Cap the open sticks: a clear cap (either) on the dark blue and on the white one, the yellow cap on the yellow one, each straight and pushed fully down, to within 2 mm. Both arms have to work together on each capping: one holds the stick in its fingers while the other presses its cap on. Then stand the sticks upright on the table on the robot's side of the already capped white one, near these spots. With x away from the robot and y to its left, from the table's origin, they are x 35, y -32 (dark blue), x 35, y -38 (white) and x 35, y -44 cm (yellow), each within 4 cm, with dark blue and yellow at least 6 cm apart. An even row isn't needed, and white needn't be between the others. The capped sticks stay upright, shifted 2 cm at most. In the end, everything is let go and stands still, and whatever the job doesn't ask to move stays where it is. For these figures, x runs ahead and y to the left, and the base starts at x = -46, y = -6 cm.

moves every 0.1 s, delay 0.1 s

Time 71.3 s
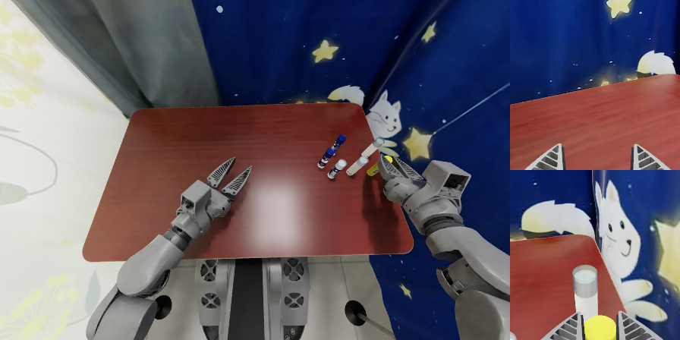C564 R599618320516549586598500482024e544584172 L487619314550526583586500448050e420580162 E500530

L498502500
hold
hold
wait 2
R500502499500500500518
R500502499500500500518
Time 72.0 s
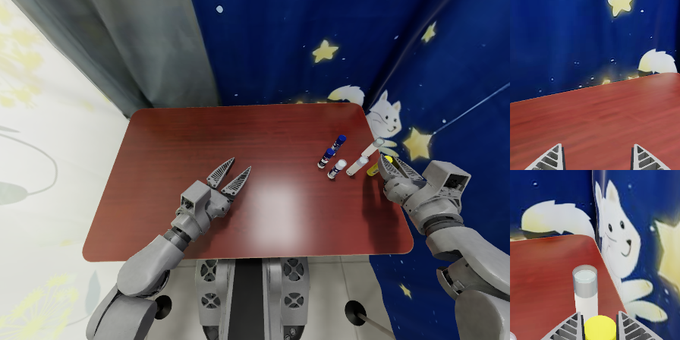C564 R599618320516549586598500482025e544584172 L487619314550526583586500449050e420580162 E500530

R500501499500500500516
hold
hold
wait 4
R497483484
R494467467
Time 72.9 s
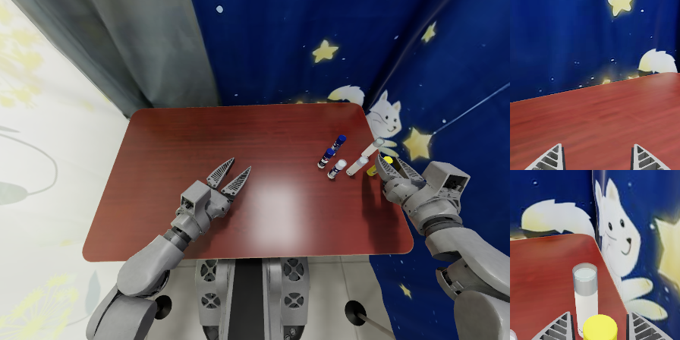C564 R598615318516548586598500482040e544583169 L486619314550526583586500449050e420580162 E500530

R492463458
R491464457
R495481474
R498498490
R500503497
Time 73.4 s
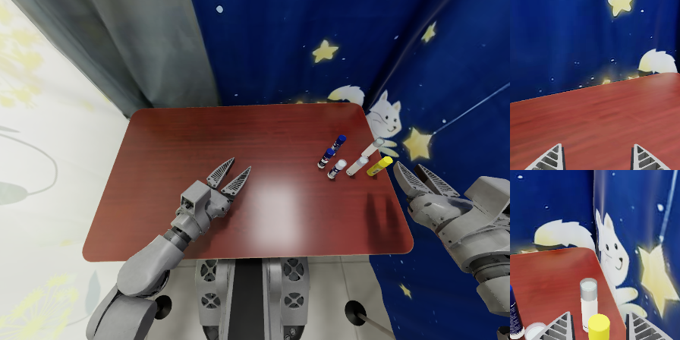C564 R596602304516548586598499482040e542580159 L486619314550526583586500449050e420580162 E500530

R500502498
R500502499
hold
hold
hold
hold
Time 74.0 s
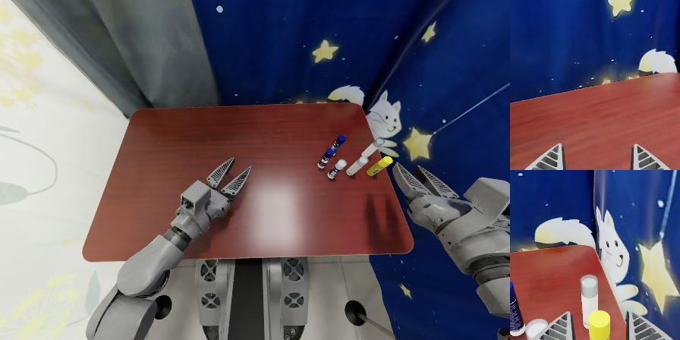C564 R595602303516549586598500482040e542580159 L486619314550526583586500449050e420580162 E500530

hold
hold
hold
hold
hold
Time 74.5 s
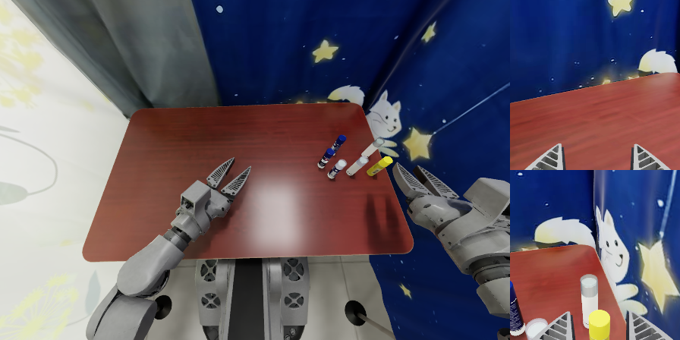C564 R595602303516549586598500482040e542580159 L486619314550526583586500449050e420580162 E500530

hold
hold
hold
hold
hold
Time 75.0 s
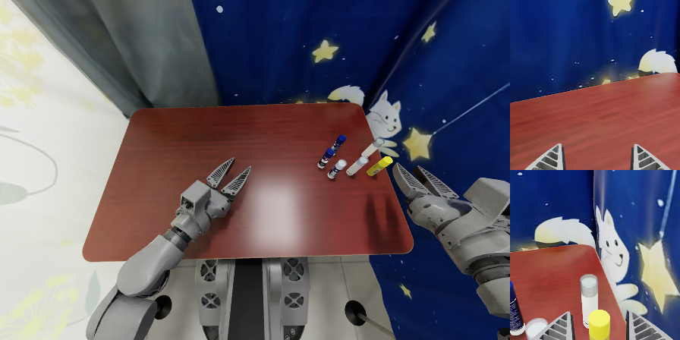C564 R595602303516549586598500482040e542580159 L486619314550526583586500449050e420580162 E500530

done
